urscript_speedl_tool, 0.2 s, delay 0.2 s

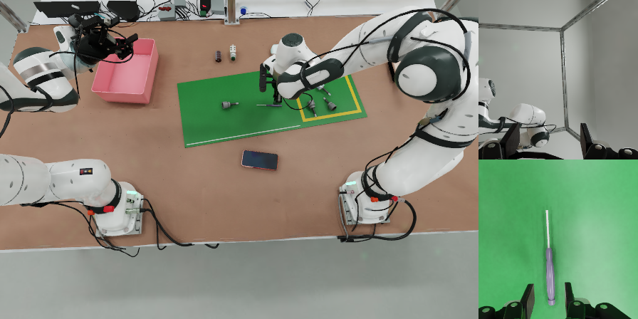R 181 958 612, -1 100 -1, 6 1 100, 34. L -326 535 578, 91 -38 17, -37 -93 -7, 64. Camera 1018, 1 95 31, 100 -1 0

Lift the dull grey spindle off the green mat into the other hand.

speedl(in_tool([0.001, -0.002, -0.001, 0.00, 0.00, 0.00]), a=5) # right
rq_move(157) # right
speedl(in_tool([-0.022, -0.008, 0.019, -0.23, 0.02, -0.03]), a=5) # left
rq_move(71) # left
